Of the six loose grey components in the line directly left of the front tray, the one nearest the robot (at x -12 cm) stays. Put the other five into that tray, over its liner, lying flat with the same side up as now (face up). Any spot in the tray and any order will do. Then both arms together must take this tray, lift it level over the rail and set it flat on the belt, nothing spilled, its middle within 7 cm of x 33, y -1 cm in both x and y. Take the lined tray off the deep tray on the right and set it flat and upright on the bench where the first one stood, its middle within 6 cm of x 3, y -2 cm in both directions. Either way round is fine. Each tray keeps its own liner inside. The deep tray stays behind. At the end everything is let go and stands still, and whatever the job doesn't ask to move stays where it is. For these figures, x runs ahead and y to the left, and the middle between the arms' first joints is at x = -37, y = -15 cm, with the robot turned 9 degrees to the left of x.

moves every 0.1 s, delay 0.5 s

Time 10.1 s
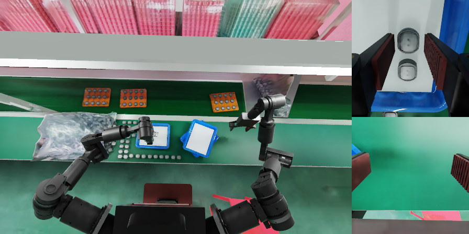C568 R603792344500600499600500496087e626760298 L466820337500600500498500400034e393752314

L487476503
L475472506
L462484510
L454497511500501499500
L450502511
L450503511
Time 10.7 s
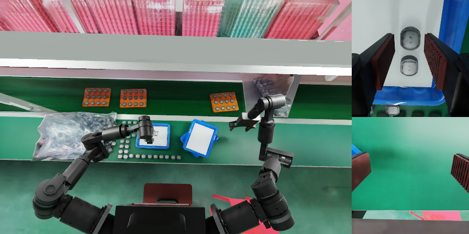C568 R603792344500600499600500496087e626760298 L465815337500600501498501400034e393751315

L463503508
L475502505
L488501502
L496500501
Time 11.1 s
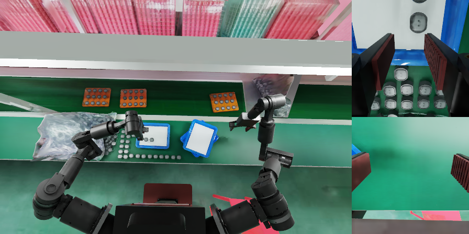C568 R603792344500600499600500496087e626760298 L450810341501600501497501400034e381750316

hold
hold
L501508500
L501515500499501500500
